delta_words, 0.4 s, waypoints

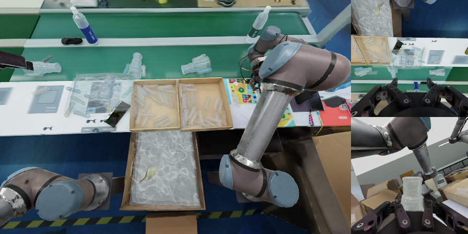R 484 615 367, 0 -5 -100, -91 41 -2, 57. L -454 332 277, -2 88 48, -100 0 -5, 88. Camera 755, 2 93 36, 100 -2 0

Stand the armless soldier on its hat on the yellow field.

R right 30 down 7 away 21 tipaway 6 tipright 33 close 40
